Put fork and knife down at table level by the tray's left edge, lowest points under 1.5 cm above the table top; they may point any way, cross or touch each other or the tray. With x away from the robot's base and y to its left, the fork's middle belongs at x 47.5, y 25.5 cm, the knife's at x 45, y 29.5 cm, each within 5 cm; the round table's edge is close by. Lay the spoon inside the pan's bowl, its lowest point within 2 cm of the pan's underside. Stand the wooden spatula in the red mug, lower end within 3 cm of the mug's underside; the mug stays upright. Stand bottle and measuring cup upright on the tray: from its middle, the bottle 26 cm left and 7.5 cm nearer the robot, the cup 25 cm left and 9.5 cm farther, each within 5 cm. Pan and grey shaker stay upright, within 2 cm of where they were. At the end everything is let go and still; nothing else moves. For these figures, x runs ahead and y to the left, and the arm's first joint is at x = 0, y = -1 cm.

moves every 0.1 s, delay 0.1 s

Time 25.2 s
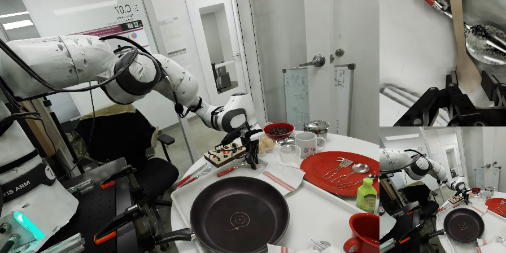C520 R541635433502600500555499583037e455504383

R491467493500503502490e508445507
R488462493500503503490
R484460494500503504490
R482465494500503504490
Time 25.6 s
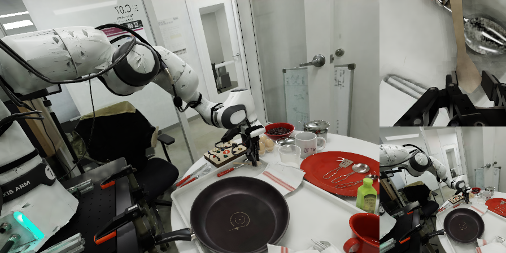C520 R542629432503600500555499583036e456497383

R481472494500502503490
R482481494500502503490
R483488494
R485492496
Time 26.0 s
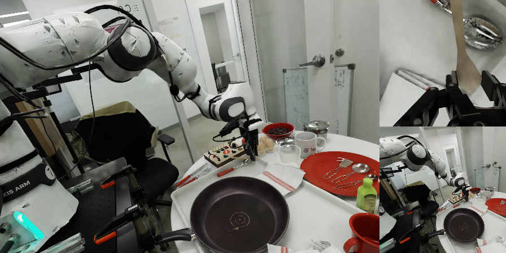C520 R541623432502600500557499582036e456489385

R487494497
R488494498
R489493498
R490493499
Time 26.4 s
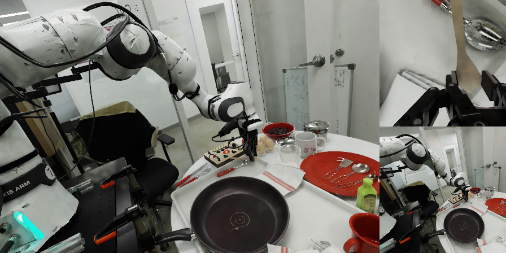C520 R540623431501600500557499582036e456487385

R490492499
R491492499
R490493499
R490493499
R490493499
R491493499
R491493499
R491494498
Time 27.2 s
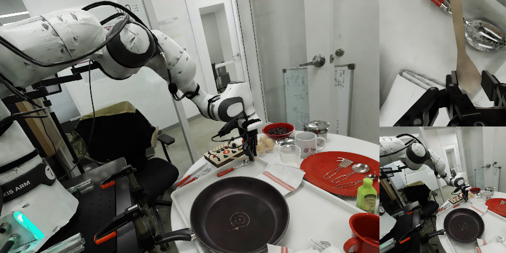C520 R540622431501600500557499582036e456487385

R491496497
R491497497
R491498497
R492498497
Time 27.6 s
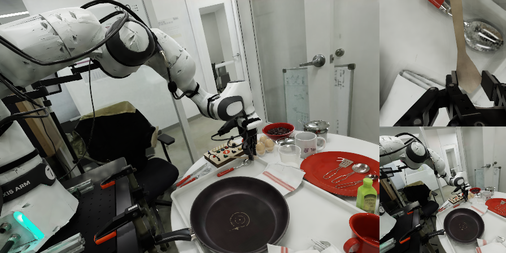C520 R539622432501600500557499582036e456486385

R492498497
R492498497
R492498497
R493498497
R493497497
R494497497
R494497497
R495498498
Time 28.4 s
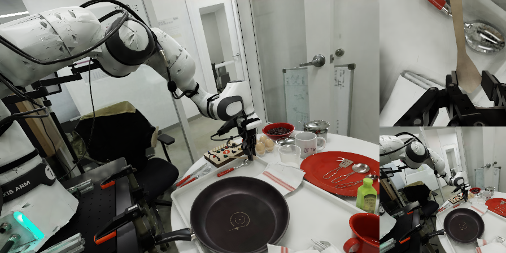C520 R539621431501600500557499582036e456485385

R495499498
R495499498
R495499498
R495499498
R496499498
R496498498
R496498498
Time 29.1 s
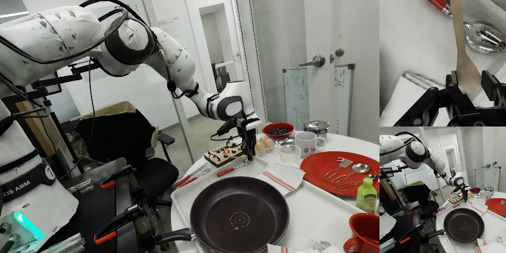C520 R538621431500600500557500582036e456485385

R497498499
R497499499
R497499499
R497499498
R498499498
R498499499
R500492492499500500490
R502484486498500499490
R506467470497500497490
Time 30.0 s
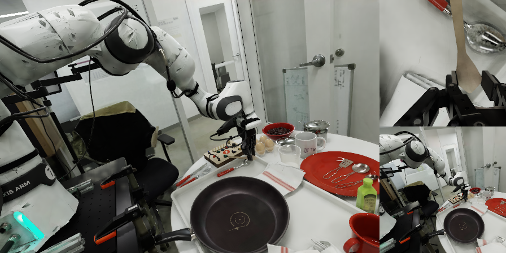C520 R538621431501600500557500582036e456483385

R509452456495501495490
R512441441493501493490
R512436432492501493490
R514441425491501492490
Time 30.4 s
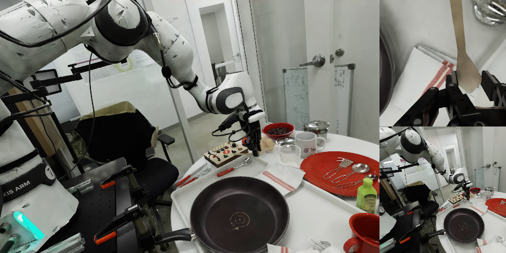C520 R544610420507600496558499581036e456472384

R515448422491501491490
R519460419490501489490
R523471418490501488490
R527481418489501487490
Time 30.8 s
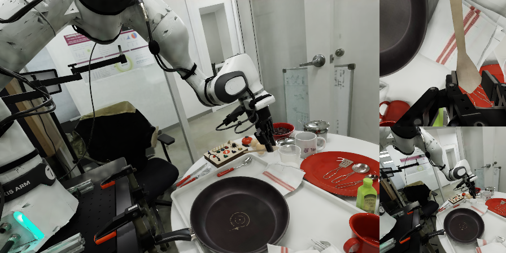C520 R552595397518598487559500580036e455458382

R531488419489501487490
R535491421489501486490
R539493422488501485490
R542495426488501485490
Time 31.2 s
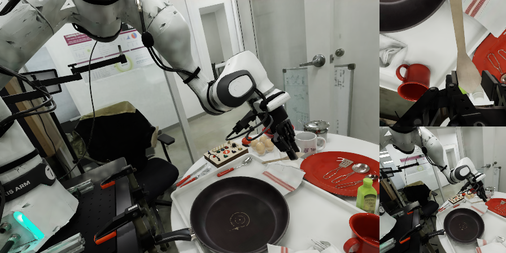C520 R560590372529593477561501579036e455457381

R542497429488501485490
R541498437490501486490
R540499443491501487490
R537500452492500488490
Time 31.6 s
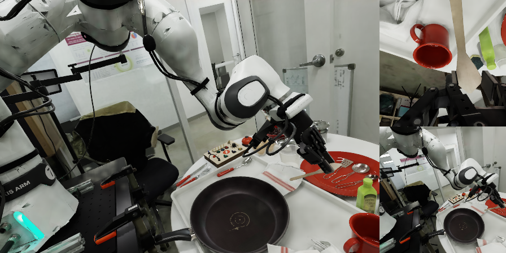C520 R570588349540585466562502578036e458463380

R537500458493500489490
R535501467494500490490
R533502473495500491490
R529503482496499493490
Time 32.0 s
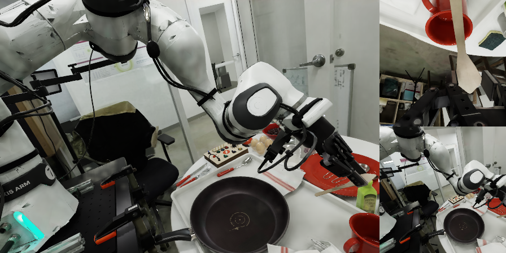C520 R576587334547579460563502577036e460469378

R526503488497499494490
R522503496498499495490
R519503501499499496490
R516503505500499497490
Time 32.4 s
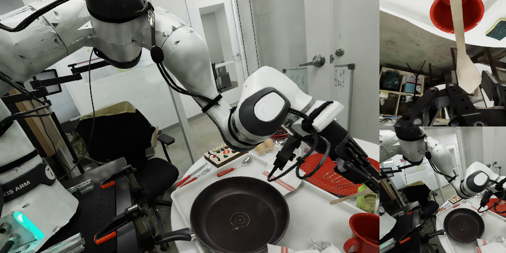C520 R579587328549576457563502577036e461473377

R515503506500499497490
R514502506500499497490
R514503505
R513503505
R513503505
R513503505
R513503505
R513503505
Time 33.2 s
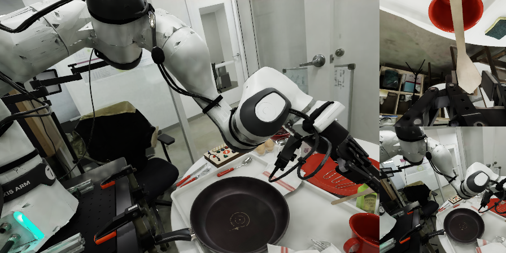C520 R580587329550575457563502578036e462474377

R512503504
R509502502
R506501501
R504500500
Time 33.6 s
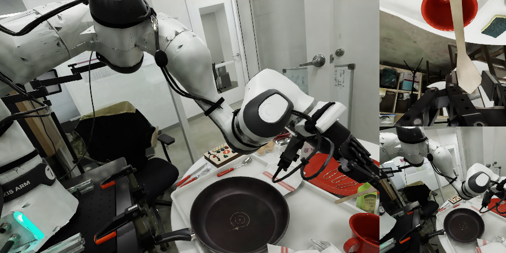C520 R582588330552574458563501578036e462476377

R503499500
R502499500
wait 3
R505502495498501497490
R510504490495501493490
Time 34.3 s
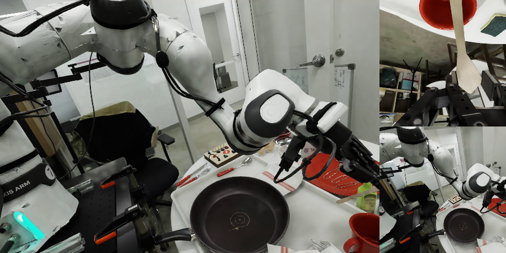C520 R583587330552574458563501578036e462478377

R516510483491500489490
R520517480487499485490
R517528486487499485490
R514537493489498487490
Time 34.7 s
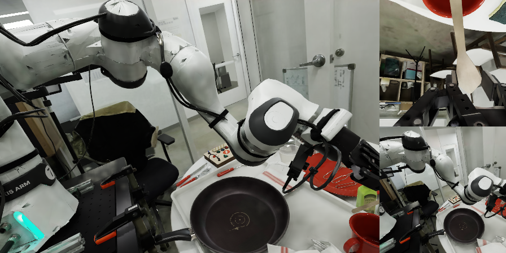C520 R586589323557566451565500576036e461488379

R508542502492497490490
R505541506494497493490
R503535505495498495490
R503528502496499496490
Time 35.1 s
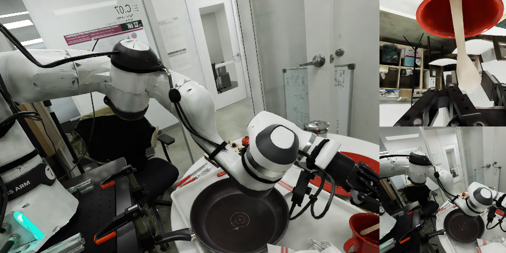C520 R587602323563557448563500577036e457506378

R504520499497500496490
R506515499498501496490
R507506499498501497490
R507501500
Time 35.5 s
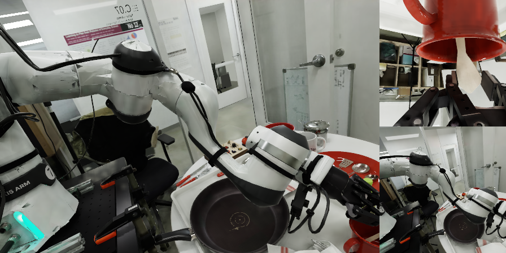C520 R586610323565555447563501578036e459507374

R504500501499501499521
R502499500499501499521
R501499499499501499521
R501499498498501500515e504495497
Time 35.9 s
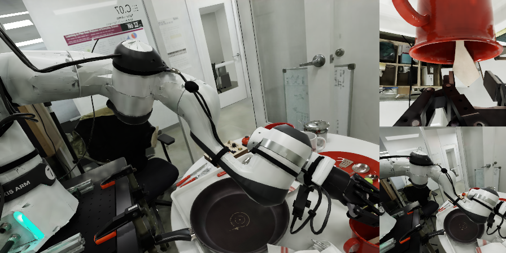C520 R587610324566554448563499578048e460507373

R496491501500499502505e504484503
R492483505502498504500
R487470515505494509500
R483459524508491514500
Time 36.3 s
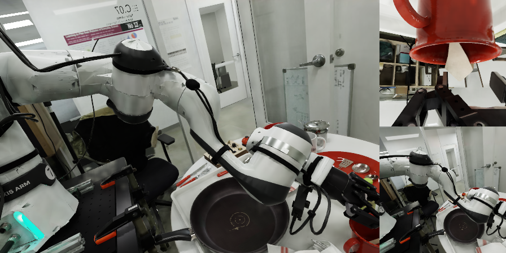C520 R587610325567555450560500580058e461505373

R483456531509487518500
R484459537508484521500
R489468542508481522500
R494475545508478523500
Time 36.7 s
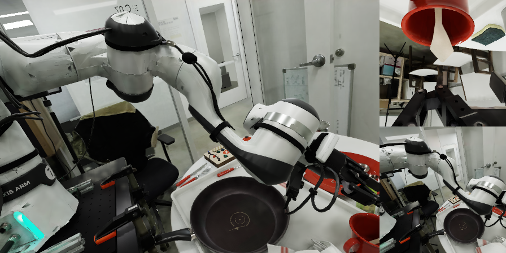C520 R586600334564567462549502587058e465491371

R499478546509477521494
R505477544508476519494
R512482540506477516495
R514491535504479514500
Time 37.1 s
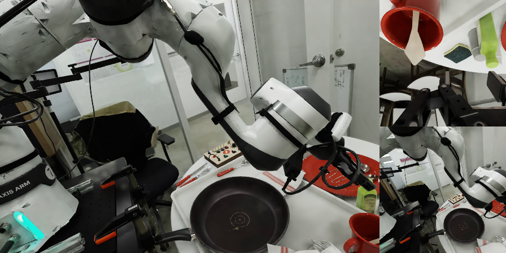C520 R586597346555582482531501595051e472474352

R512506526502484511500
R510520520501488509500
R507525515500492506500
R506527512499494504500
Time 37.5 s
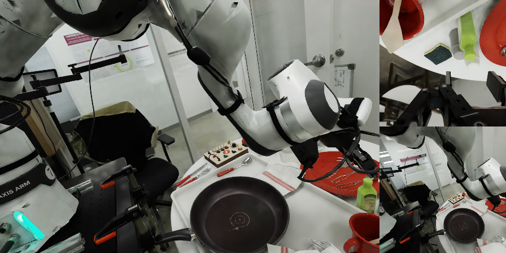C520 R591596351549587493517499599051e475473335

R504520508499496503500
R502512506498497502500
R501506505498498502500
R500502504498498502500
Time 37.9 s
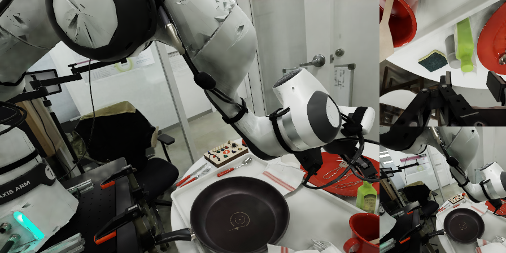C520 R592601353548588494515498599051e475479333

R499502505498498502500
R498502505498498502500
R497503504498498502500
R496504504498498502500
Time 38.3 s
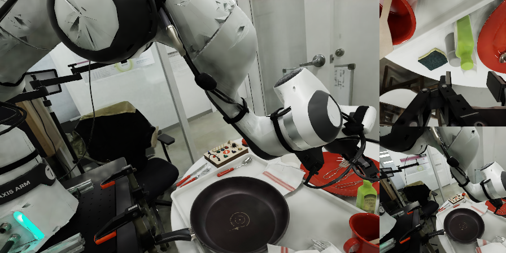C520 R593601353548588494515498599051e475480333

R496504504498498502500
R496503504498498502500
R497503504498498502500
R497503504498498502500
R497503504498498502500
R499509504498498502500
R501516503498498502500
R504522503
R507526502
R508524502
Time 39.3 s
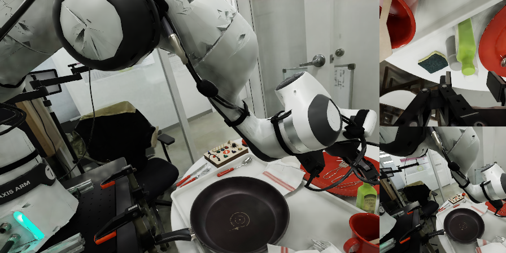C520 R593604353547588494514500599051e475484333

R509522501
R507514501
R505508502
R503504503499499501460
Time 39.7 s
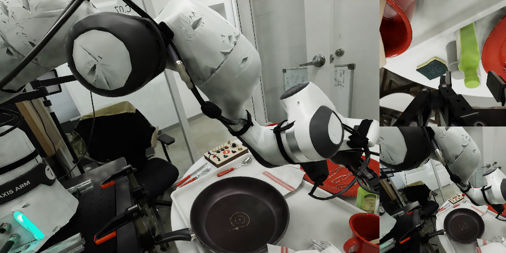C520 R595610352547588494514499599051e475491333

R502502503499499501460
R500501503499499501460
R499502503499499501462
R498502503499498502472
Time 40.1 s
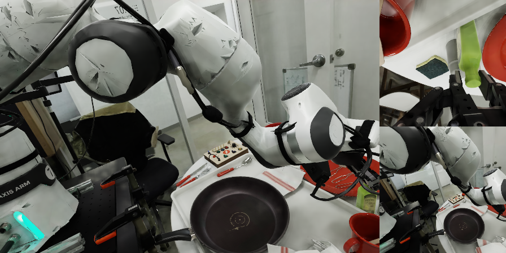C520 R596610352547588494514499599023e474493333

R498502503499498502481
R495498503499498502483
R491494503499499501483
R491486503499499501483
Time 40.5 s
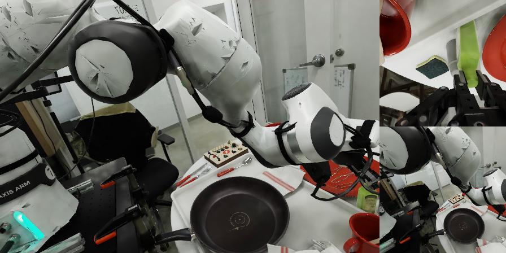C520 R596610352547588494514499599017e474492333

R491478503
R490468503
R488461502
R486460501
R483461501
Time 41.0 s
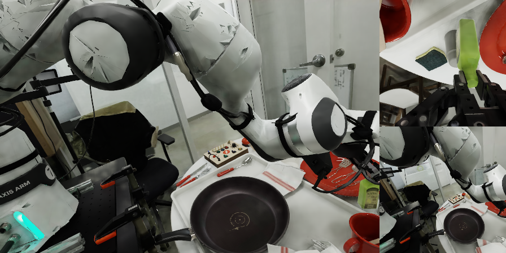C520 R598604353548587494514499599017e475487333

R481468500499499503490
R480475500499499503490
R481484499499499503490
R482490500
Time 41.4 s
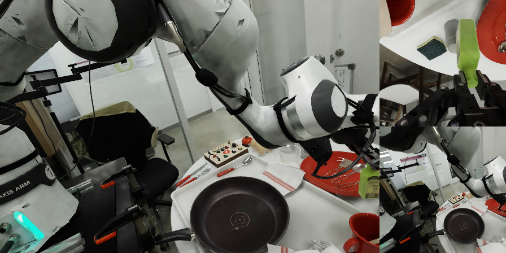C520 R597595353548587494513499599017e475479332

R483494500
R485495501
R486495501
R488494501
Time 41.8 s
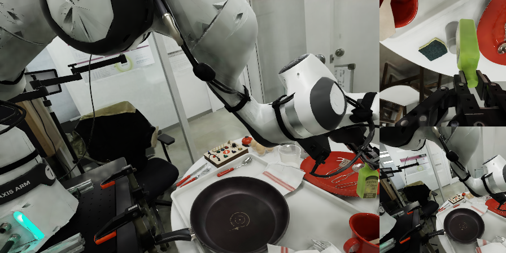C520 R596595352547588494513500599017e475477332

R488494501
R488494501
R488494501
R488494501
R489494501
R489495501
R489499501
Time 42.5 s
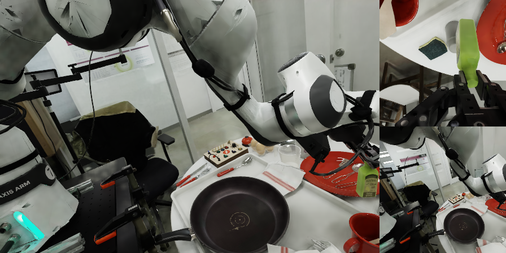C520 R596593353548588494513500599017e475475332

R488503500
R488506500
R489506500
R490506501
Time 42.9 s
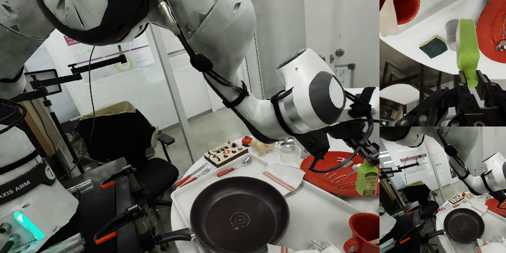C520 R595592352547588494513500599017e475474332

R491505501
R491505501
R491505501
R491505501
R491505501
R492505501
R494503501
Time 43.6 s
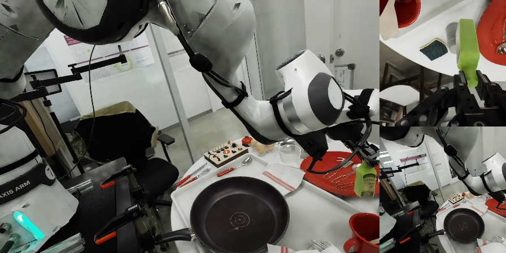C520 R594593353547588494513500599017e475473332

R497501501
hold
hold
R492495505
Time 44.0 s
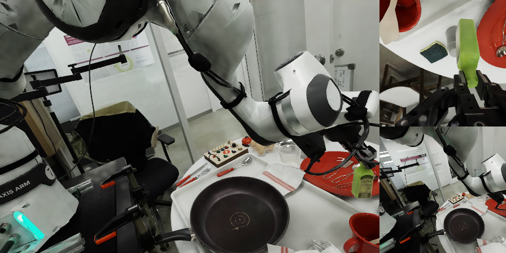C520 R593593353546589494513500599017e475472332

R485491509
R466482520
R450474529
R434472537
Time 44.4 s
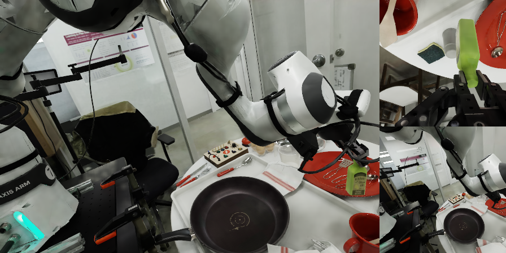C520 R589591356547588495512499599017e474468335

R423472541
R417478542499500502490
R414485543499499502490
R414491543e450475598
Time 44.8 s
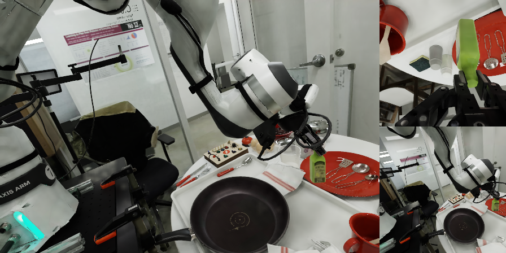C520 R569585368547588496511499599017e467453351

R417495544498499501490e437495613
R420497547498498500490e427507613
R422498551497497499490e421512602
R424502552497496498490
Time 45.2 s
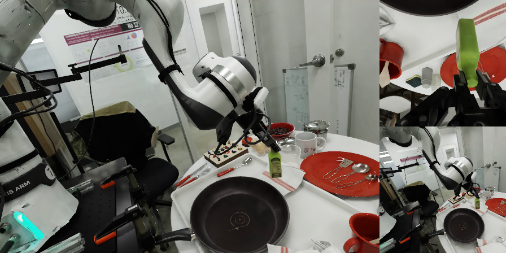C520 R544582380545589497510498599017e451447378

R427505550497495497490
R429506547497495497490e426506550
R432505544497495497490e429500536
R433503544497493498490
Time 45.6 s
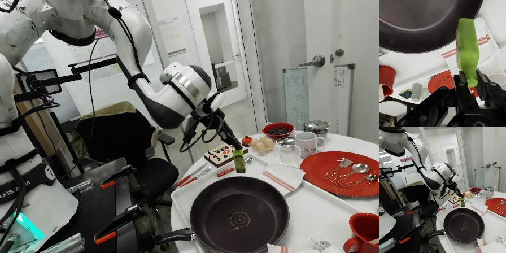C520 R519583395545589498510497599017e428448399

R433500544496493498490
R438499544497492498490
R442499544497493497490
R455513537497495497490
